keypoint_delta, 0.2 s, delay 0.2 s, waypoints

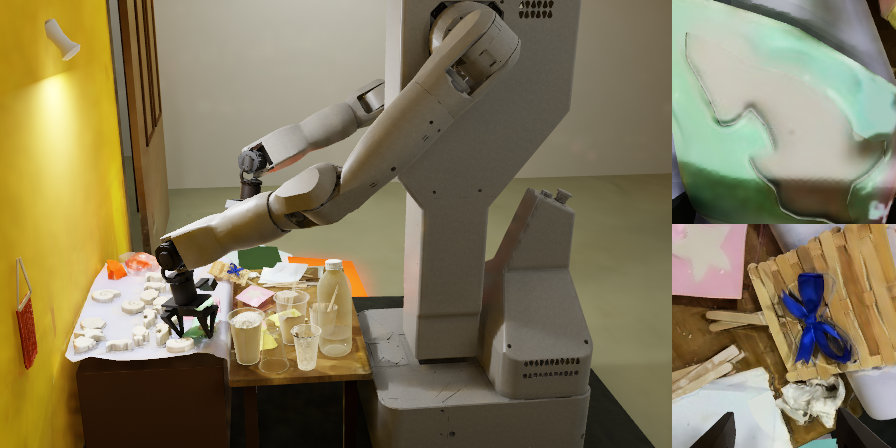R -256 786 2061, -10 96 -25, -93 0 38, 47. L -340 884 1655, 18 98 -1, 90 -17 -41, 81. Base. Camera 940, 0 34 94, 100 0 0

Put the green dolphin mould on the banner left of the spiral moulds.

R500500500504500498496500502 L499502501506499495490501501 B500500500
